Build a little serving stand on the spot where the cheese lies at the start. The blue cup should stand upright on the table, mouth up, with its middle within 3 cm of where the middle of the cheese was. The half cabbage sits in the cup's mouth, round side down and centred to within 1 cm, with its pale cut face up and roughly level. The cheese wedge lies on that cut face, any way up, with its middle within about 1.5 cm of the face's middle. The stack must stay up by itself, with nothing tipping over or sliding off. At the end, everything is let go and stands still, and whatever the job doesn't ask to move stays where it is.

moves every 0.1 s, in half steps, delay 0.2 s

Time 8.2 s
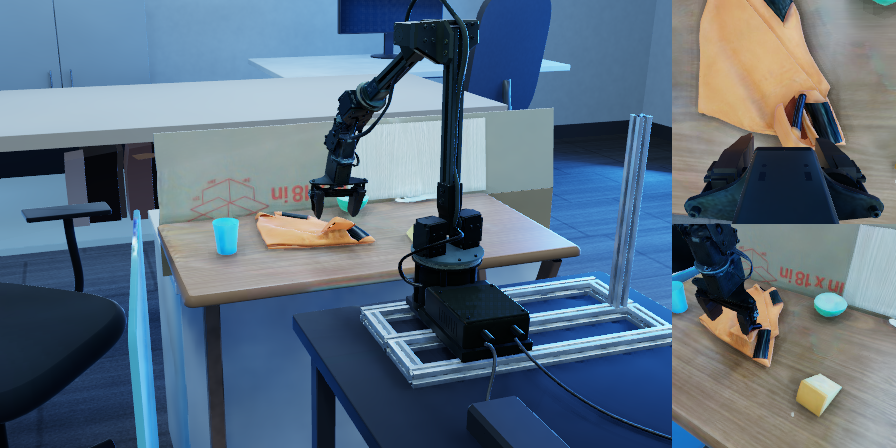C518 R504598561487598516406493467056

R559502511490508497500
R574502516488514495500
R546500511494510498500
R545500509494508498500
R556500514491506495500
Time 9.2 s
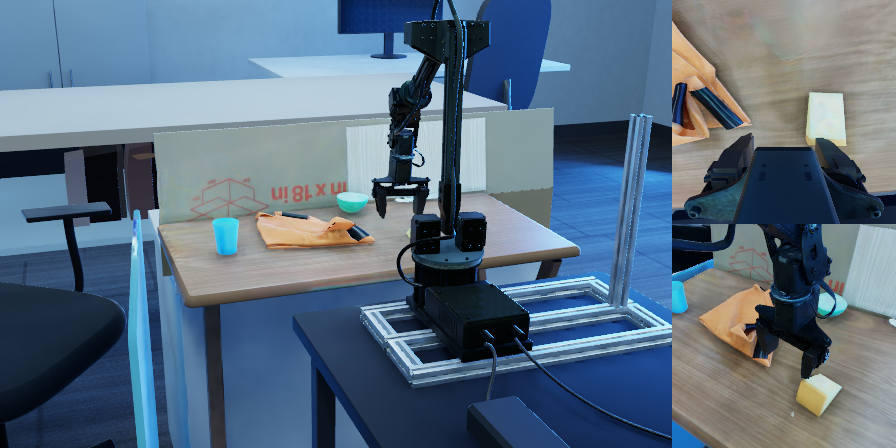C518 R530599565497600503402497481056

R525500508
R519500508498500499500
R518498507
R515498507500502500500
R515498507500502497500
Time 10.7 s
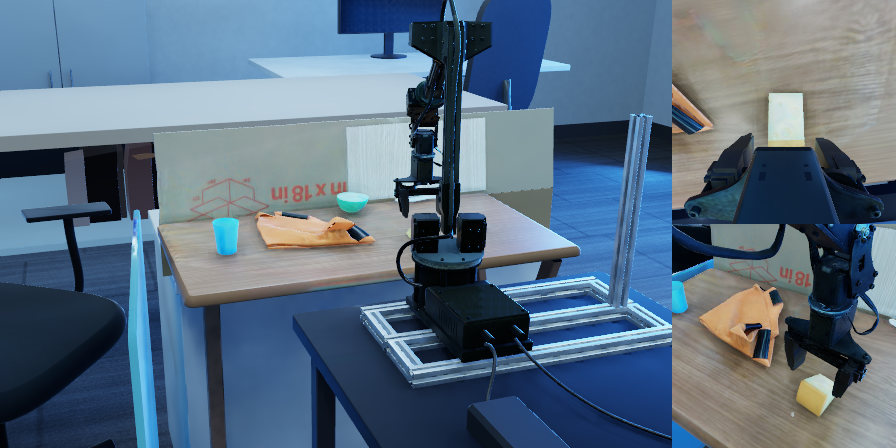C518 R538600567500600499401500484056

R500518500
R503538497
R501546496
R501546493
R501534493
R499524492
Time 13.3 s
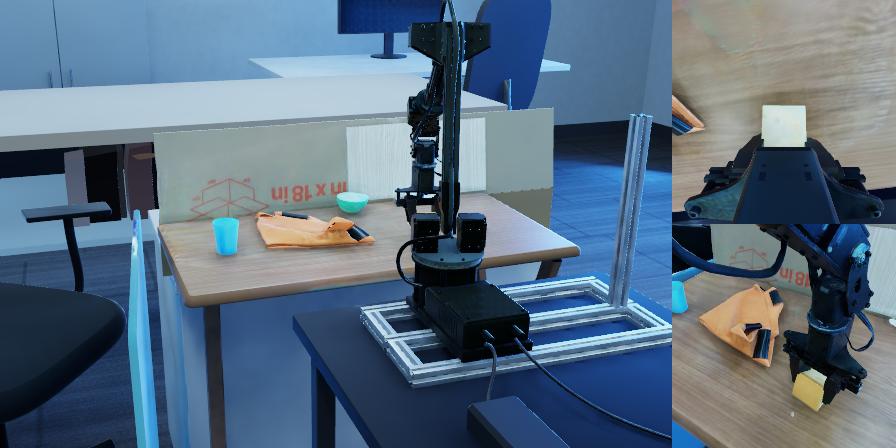C518 R539604566500600497401500483036

R500494506
R500494506
R499496504
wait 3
R492500519
R486502538
R477504554500498500500
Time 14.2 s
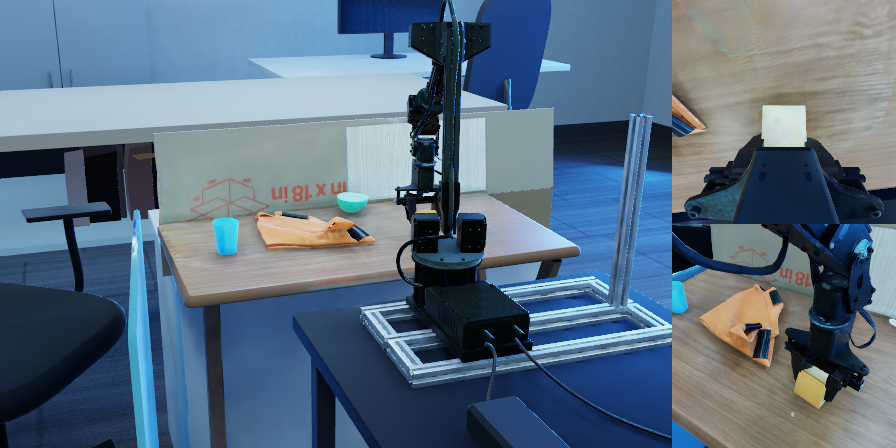C518 R539602568500600499401500483036

R472510560
R475508547497496500500
R477510539
R477510539500496500500
R480510536
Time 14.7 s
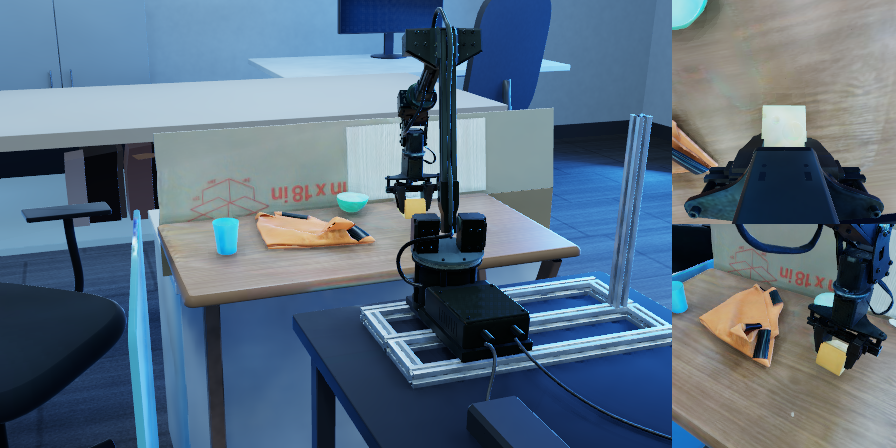C518 R535602582500600500402500482036

R485510524
R488516511
R492522503
R493522502
R493522502
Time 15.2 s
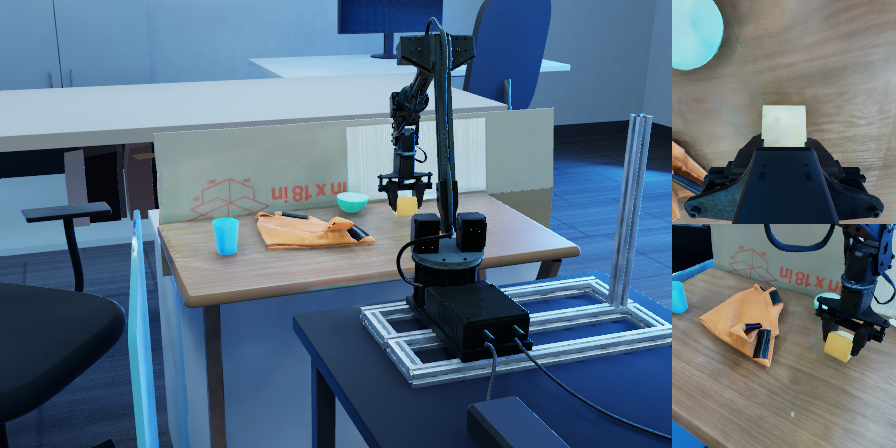C518 R533604587501600499402500481036

R493518502
R494516500
R493518499
R494518498
R494512498497500500521
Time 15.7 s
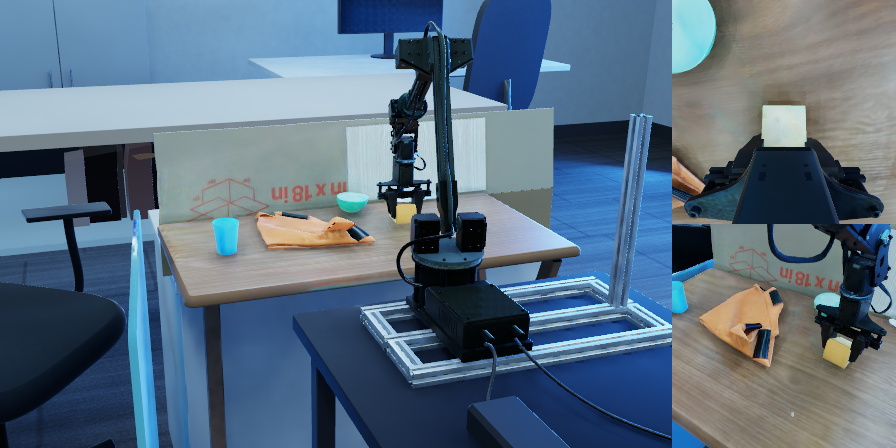C518 R533608588501600500402501481036

R494508498497500500521
R495508496497500500513
R494506498
R494506498
R494506498
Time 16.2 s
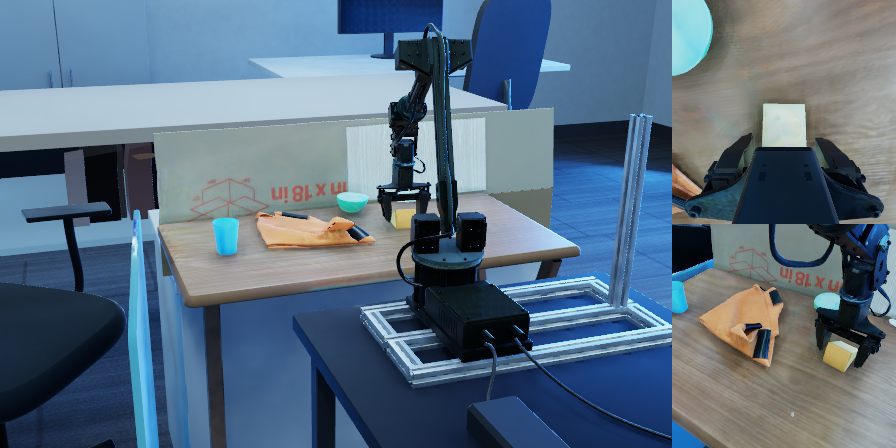C518 R532609588501600499402501481056

R496504499
hold
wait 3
R500472500
R500444500
R482424493502494501500
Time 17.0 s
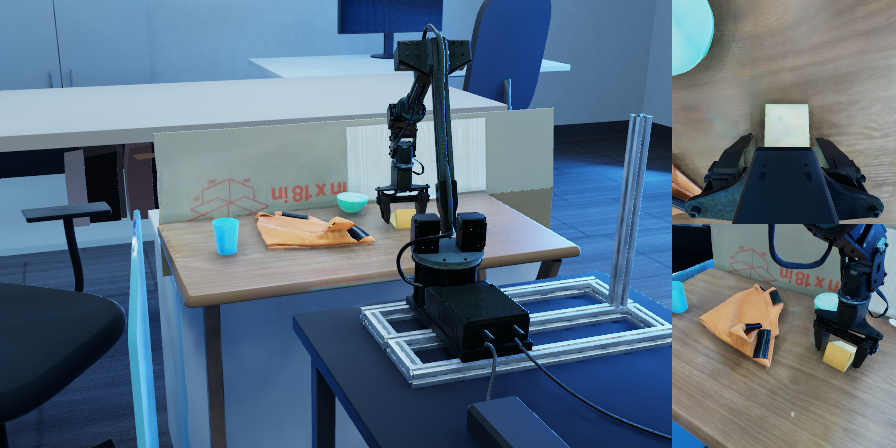C518 R532609587501600497402500481056

R464404487504488501500
R444438479506482500500
R434474475504480501500
R432490468500480500500
R460498476498488499500
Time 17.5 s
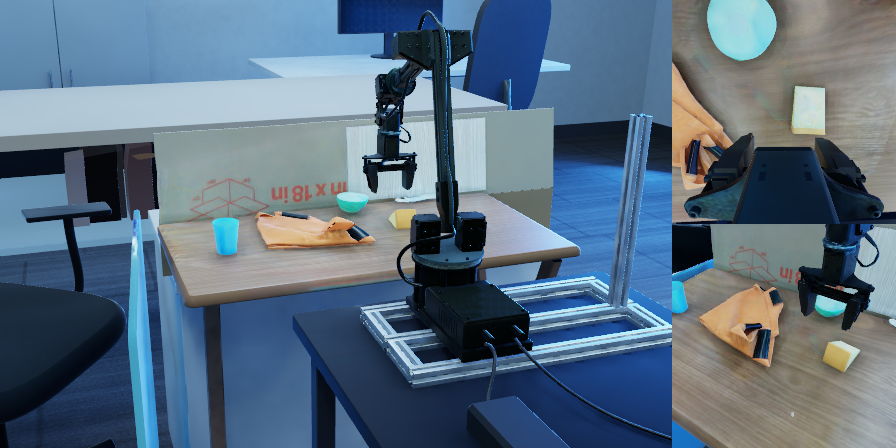C518 R522593584500600499404500471056

R459498478500486500500
R447500470500484500500
R435500465500480500500
R455500475500484500500
R457502476500486500500
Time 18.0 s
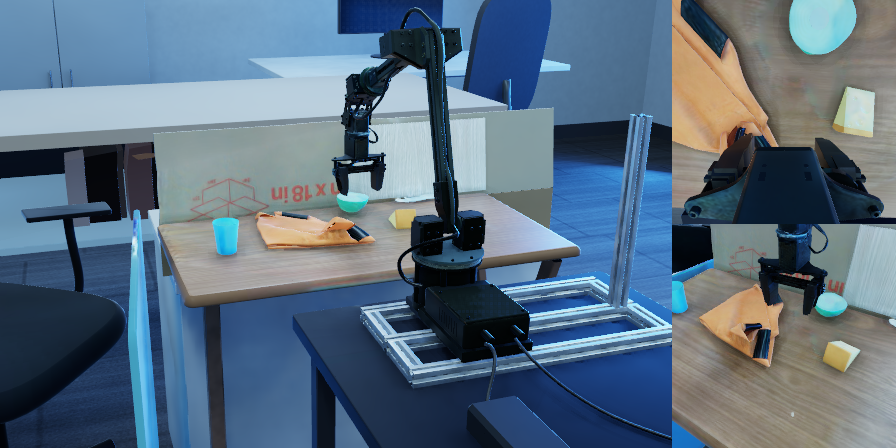C518 R508593578501600498409500458056

R448500471500484500500
R435500465502480501500
R457502476500486500500
R459502478500486500500
R447502473500484500500
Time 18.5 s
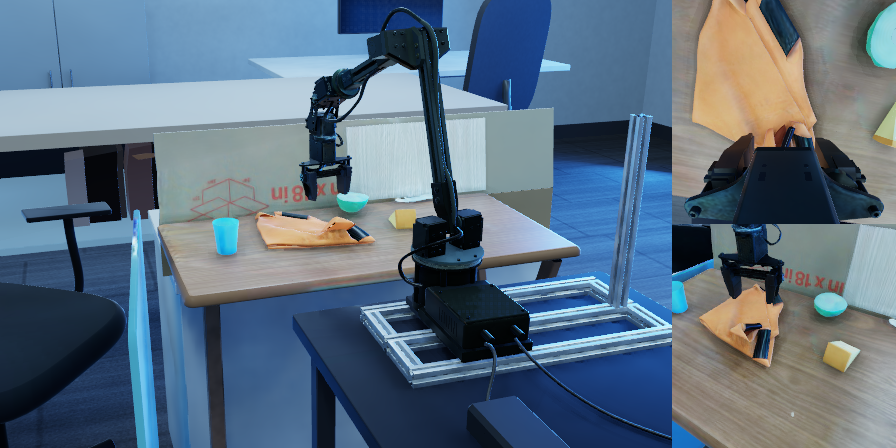C518 R496593571501600499416500445056

R435500465500480500500
R456498478500486500500
R456500481500486500500
R444502473500482500500
R435502468500480500500
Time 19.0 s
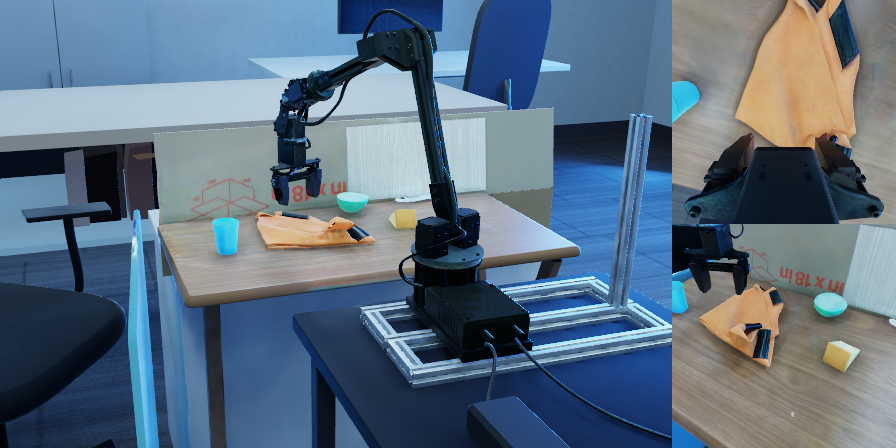C518 R484593566501600500423501436056

R457502476500486500500
R460502479498488499500
R448500474498484499500
R444502473500482500500
R454502477500486500500
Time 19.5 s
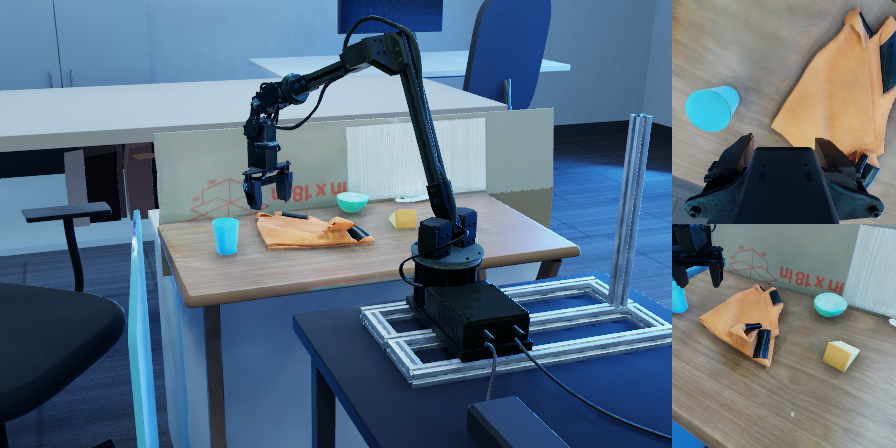C518 R471593560501600500433501426056

R467502483500490500500
R472502487500492500500
R476502488498492499500
R481500489498494499500
R485502490498494499500
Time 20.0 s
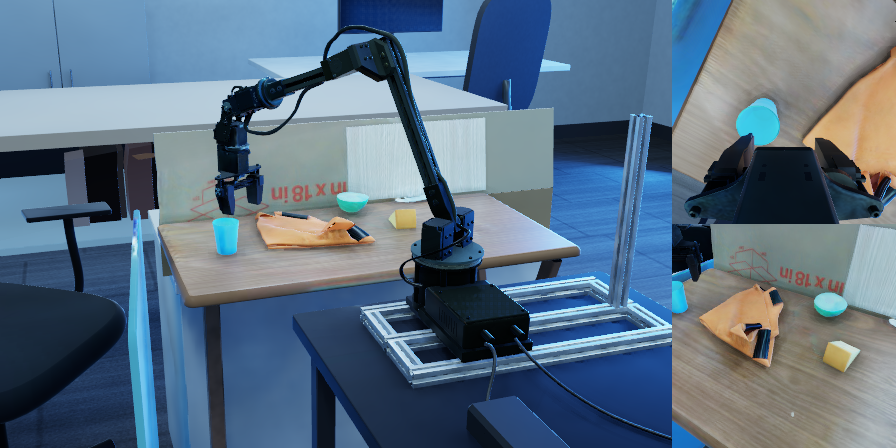C518 R461594556500600501441501420056

R485500493
R487502494500496500500
R488500492500494500500
R488500492
R493500496
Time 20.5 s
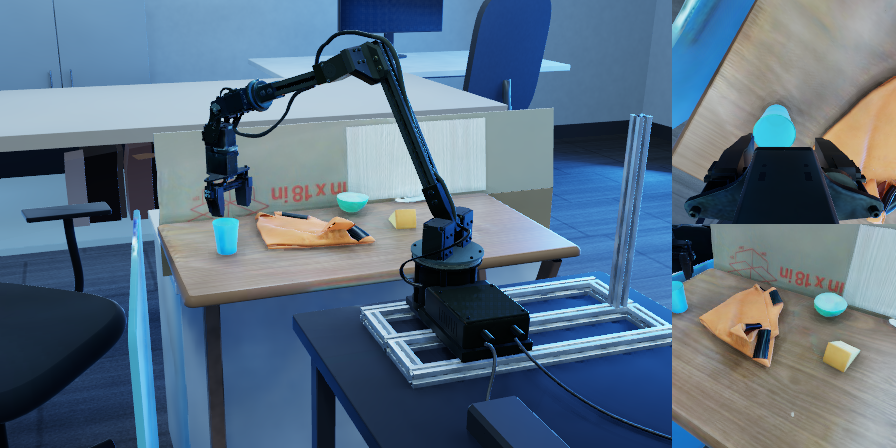C518 R458594554500600501443501418056

hold
hold
hold
R503518497
R503532497500496500500
R504538498
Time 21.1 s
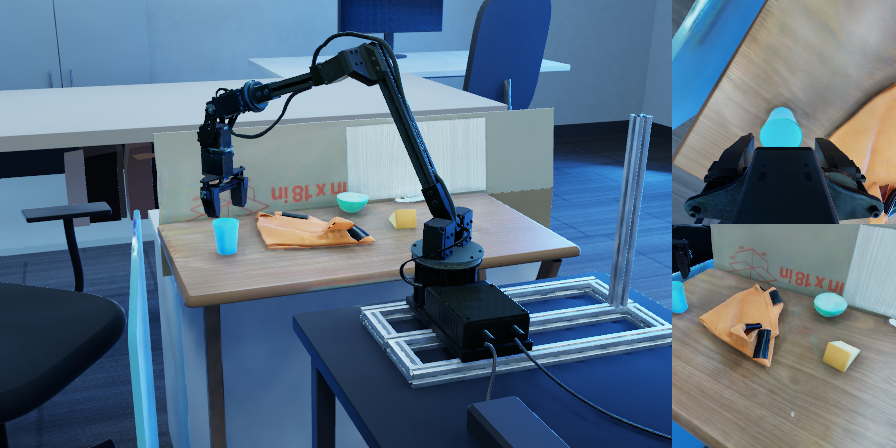C518 R457594554500600501444501417056

R505540497
R504530495
R504522498
R503514497
R503506497
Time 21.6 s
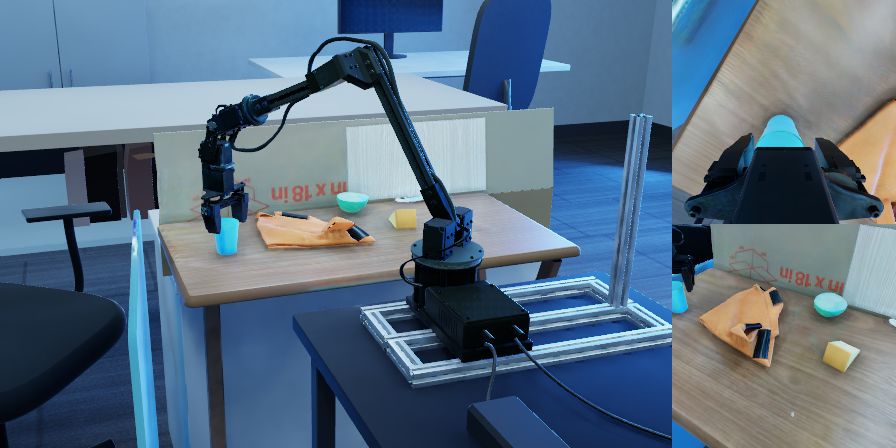C518 R457601554500600501444501417056

R503504497498500499495
R503504497498500499495
R503504497498498499490
R501504498500498500490
R501502498500500500490
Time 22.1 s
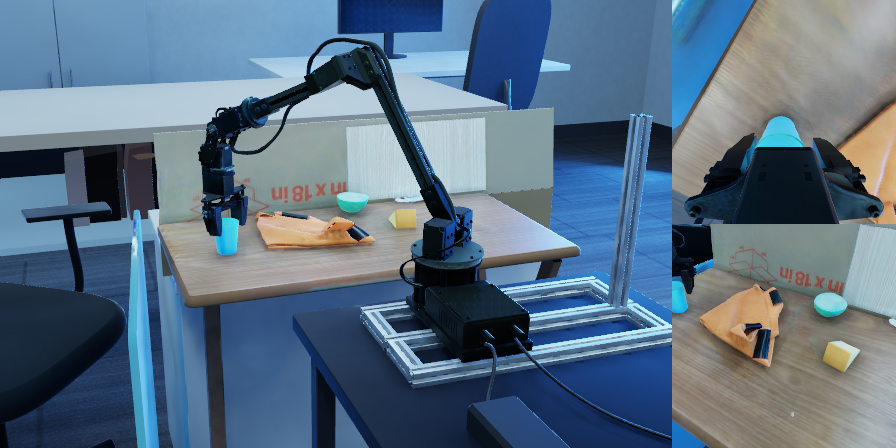C518 R457602554501600501444501417048

R501502498498500499490
R501502498498500499490
R501502498500500500495
R500500500500500500495
R500484500500500500495
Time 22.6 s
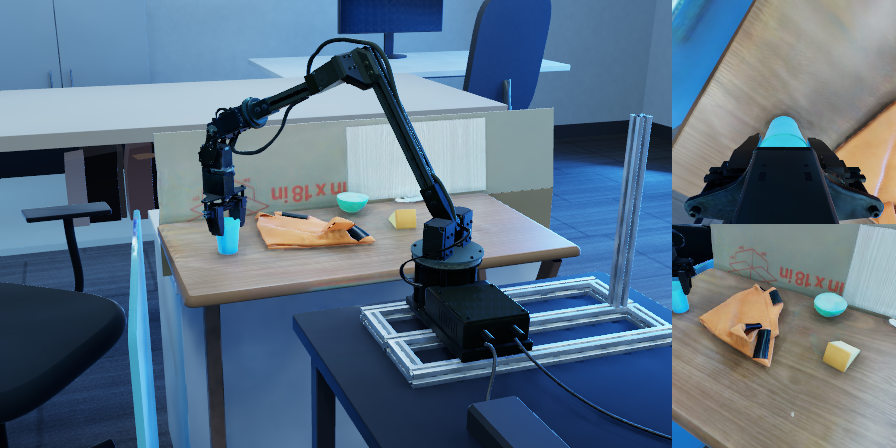C518 R457602553501600501444501417042

R500470500500500500505
R500454500
R499444502
R493456505
R493476505
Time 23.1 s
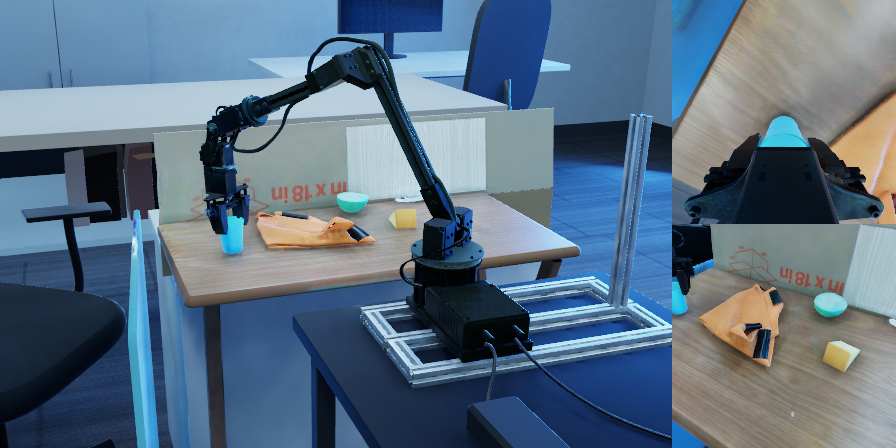C518 R459598552504600498444501417042

R497490503
R497490503
R497492503
R497490503
R497492503
R499496502
hold
